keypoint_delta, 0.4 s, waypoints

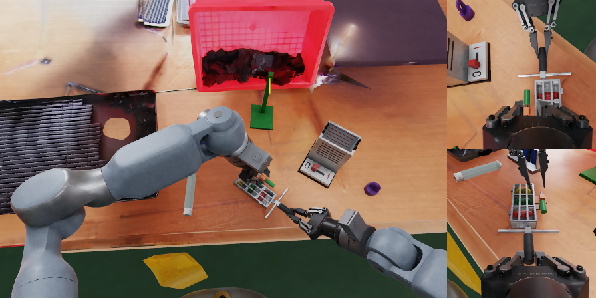R 206 888 216, -55 70 45, 63 -1 78, 17. L 128 828 298, 42 91 -3, -60 25 -76, 23. Camera 901, 1 90 43, 100 -1 0

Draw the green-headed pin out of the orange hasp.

R500500500511500513489500487 L507502505500501502496503495
